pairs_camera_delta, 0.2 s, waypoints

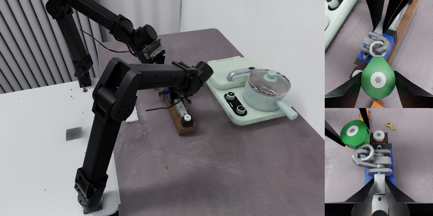R 58 -65 888, -18 2 98, 97 -19 18, 15. L -9 -127 930, 57 75 33, -70 65 -30, 50. Camera 687, -1 -70 -71

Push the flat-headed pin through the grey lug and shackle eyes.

R: position x=+0 y=+1 z=+0 rotation rx=+0.2 ry=+0.0 rz=+0.2 grip=-11 | L: position x=-4 y=+6 z=+6 rotation rx=+1.5 ry=+4.0 rz=-10.6 grip=-11
